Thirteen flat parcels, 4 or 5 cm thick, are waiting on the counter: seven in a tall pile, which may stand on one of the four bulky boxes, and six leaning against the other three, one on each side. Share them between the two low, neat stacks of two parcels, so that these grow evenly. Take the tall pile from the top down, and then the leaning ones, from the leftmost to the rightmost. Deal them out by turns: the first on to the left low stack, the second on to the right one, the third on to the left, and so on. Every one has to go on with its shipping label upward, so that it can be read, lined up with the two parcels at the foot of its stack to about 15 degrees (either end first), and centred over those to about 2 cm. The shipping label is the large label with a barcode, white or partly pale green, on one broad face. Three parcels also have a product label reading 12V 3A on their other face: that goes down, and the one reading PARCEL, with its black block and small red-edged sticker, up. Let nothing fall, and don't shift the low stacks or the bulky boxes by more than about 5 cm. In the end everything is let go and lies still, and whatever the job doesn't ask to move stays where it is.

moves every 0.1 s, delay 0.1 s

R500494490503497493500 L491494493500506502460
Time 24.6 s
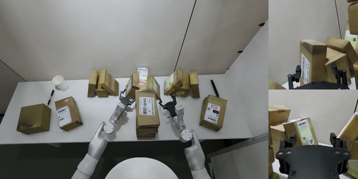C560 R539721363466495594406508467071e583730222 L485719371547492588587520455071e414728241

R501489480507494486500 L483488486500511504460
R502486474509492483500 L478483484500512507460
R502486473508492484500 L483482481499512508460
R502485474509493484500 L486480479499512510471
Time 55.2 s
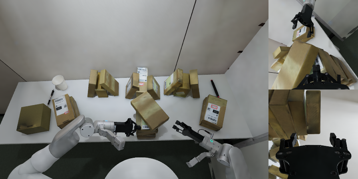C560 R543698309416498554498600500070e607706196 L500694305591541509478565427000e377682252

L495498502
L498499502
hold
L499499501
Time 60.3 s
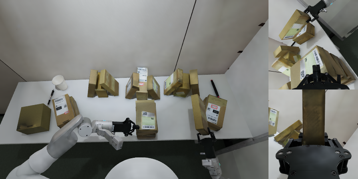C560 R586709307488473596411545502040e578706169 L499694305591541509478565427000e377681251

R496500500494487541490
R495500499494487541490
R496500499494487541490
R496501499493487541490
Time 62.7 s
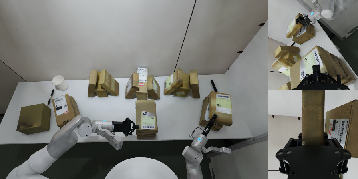C560 R605716327565506576498400509040e568730199 L499694305591541509478565427000e377681251

R498494509501506504490
R499494508501505504490e501505523
R499494508501505504490e503504522
R498493508501505502490
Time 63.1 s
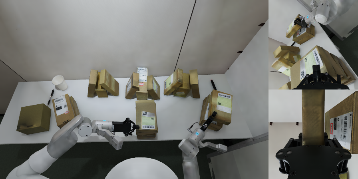C560 R605715330571510570505401509040e564733209 L499694305591541509478565427000e377681251

R498494508501505503490
R499495505501503502490
R499495502
R500497500e505499500
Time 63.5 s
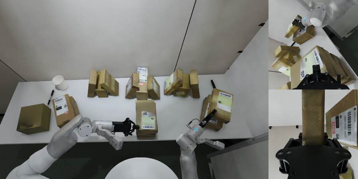C560 R604714332573512567508401508040e563734214 L499694305591541509478565427000e377681251

R500498500e506499500
R500497500
R500498500
R500498500
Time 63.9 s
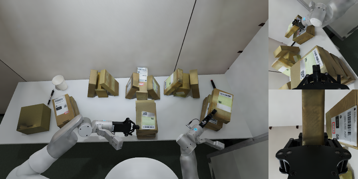C560 R604714332574512567508401508040e564734214 L499694305591541509478565427000e376681250

hold
hold
R501508501500498500490 L491504495507500498540
R502517503 L481507491514500495540
R503522501 L478514492515499496540
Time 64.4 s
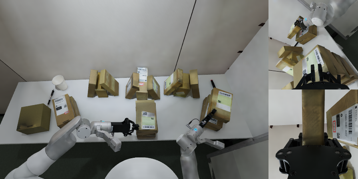C560 R604716332572511568508401507040e565734214 L496694304593535513481574435028e374678245

R502519500 L480516496514498496540
R501514499 L482517498514497496531
R500510499 L483519500514496496518
R500505499497499503514 L483518501514495496506
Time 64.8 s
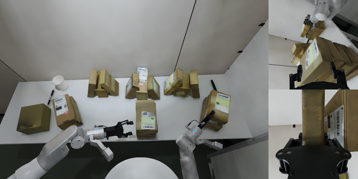C560 R605721332572511568508401508040e565734213 L488699306594524526490588455070e371670234

R500501500493499507512 L483518502513495496500
R501496500490500510522 L483518502513495497500
R501496500489500513514 L483517503514494498500
R495497495493501509508 L483515504514494499500
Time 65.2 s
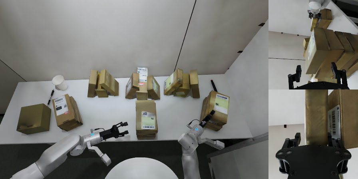C560 R604722332568531566522405522061e565734215 L481703308592511537498597476070e370666230

R490498490497501503500 L484514504514494499500
R482504486e497500488 L484512504515494500500
R481504482e496499483 L485511503515494501500
R481495482502499499500 L491507501508497501500
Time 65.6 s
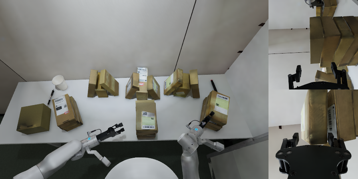C560 R599721327569533565524406523062e563734215 L475707310589501546499600500070e370666229

R482487483504499497500 L497505499
R479493499501492495460 L500502498
R476502515497485494460 L500502498
R477504520496482493460 L500502498
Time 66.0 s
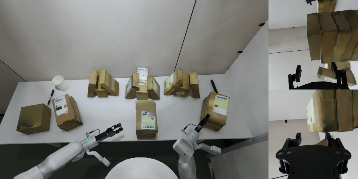C560 R591717327563527573515404523032e566733210 L474707310588500547499600501070e370666229

R478503520497482493469 L500502498
R479502518498483492481
R479503517498483492494
R479504516497483492500
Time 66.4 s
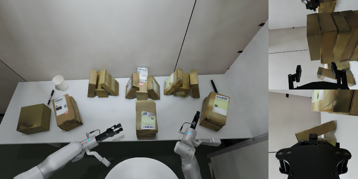C560 R582716335545523586497404527000e577731210 L474708310588501547499600501070e370666229

R480503516498483492500
R481501515499483492500
R482501513499483492500
R483501511499483492500
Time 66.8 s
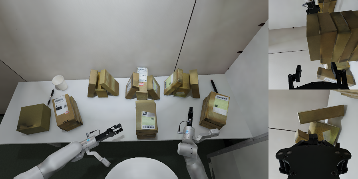C560 R573715342524519595480405524000e587727210 L474708310588501547499600501070e370666229

R484501510499483492500
R484500509500483492500
R485499508500483493500
R486499505500484493500
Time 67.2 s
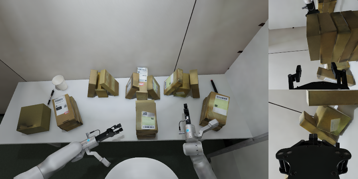C560 R564714346500517598464408516000e596722210 L474708310588501547499600501070e370666229

R487498504501484492500
R486498502501483492500
R487497501501483492500
R488496499501484492500
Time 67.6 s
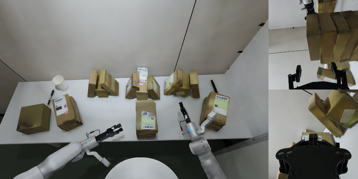C560 R557711347476516596451413503000e604715212 L474708310588501547499600501070e370666229

R488495497501484492500
R488495495502484492500
R489494494502484492500
R489495491502484492500
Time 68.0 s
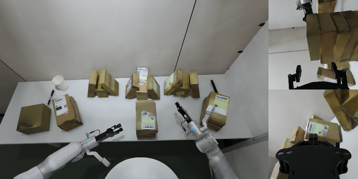C560 R550708345455517588443419487000e612708214 L474708310588501547499600501070e370666229

R490493489503484491500
R490495487503484491500
R491494486503484491500e510484504
R491495484503485491500
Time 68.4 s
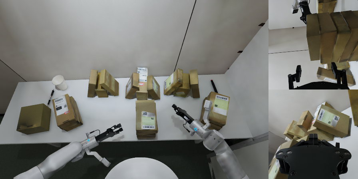C560 R544705339437520575439427468000e618700216 L474708310588501547499600501070e370666229

R491494483504485492500
R491497480505484492500
R492498480505485491500
R492500478505485491500
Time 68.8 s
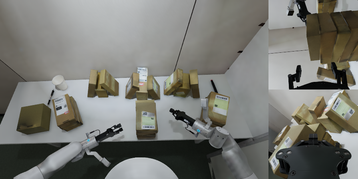C560 R539703330423523560441438448000e621693217 L474708310588501547499600501070e370666229

R491500477506485491500
R492502477506486492500
R491503476507485492500
R492505478507486493500
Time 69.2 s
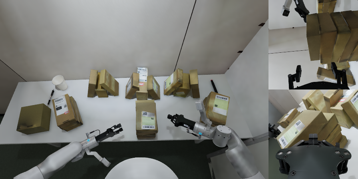C560 R535703320415528544448451430000e624687218 L474708310588501547499600501070e370666229

R494505482506489494500
R495504486505492495500
R497503492502496497500
R498503494502497498500
